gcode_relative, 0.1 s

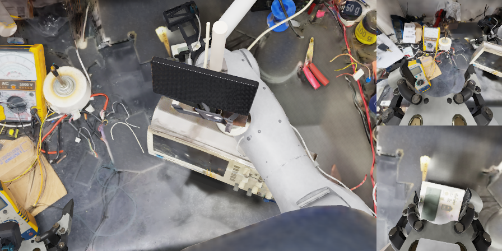R 620 -123 12, 61 8 -79, 13 -99 0, 106. L 353 238 208, 95 -16 -28, -16 -99 1, 121. Camera 185 20 1013, 26 -8 -96, -30 -96 0

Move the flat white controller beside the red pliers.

T1 G91 G1 X-0.3 Y-3.0 Z2.3 A0.0 B0.0 C0.0 S64.2
